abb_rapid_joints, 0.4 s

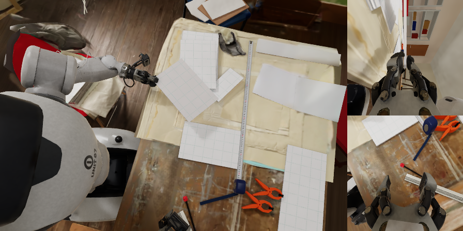R joints -90 -25 67 -119 -41 -10 31, 368 -191 152, 50 55 -67, 74 -67 0, 82. L joints 116 -75 -118 -71 -35 -37 -59, 252 435 102, 96 -29 -6, 6 -1 100, 5. Camera 343 -38 1078, 0 29 -96, 100 1 0
T_ROB_R: MoveAbsJ [-89.8,-25.1,67.2,-118.8,-41.2,-10.4,31.1], vmax, fine, tool0;
T_ROB_R: g_MoveTo 82.0;
T_ROB_L: MoveAbsJ [115.9,-75.2,-118.4,-70.9,-34.9,-37.2,-58.8], vmax, fine, tool0;
T_ROB_L: g_MoveTo 5.1;

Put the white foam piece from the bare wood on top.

T_ROB_R: g_MoveTo 80.8;
T_ROB_L: MoveAbsJ [105.9,-73.1,-123.5,-61.7,-32.8,-33.7,-49.8], vmax, fine, tool0;
T_ROB_L: g_MoveTo 0.5;
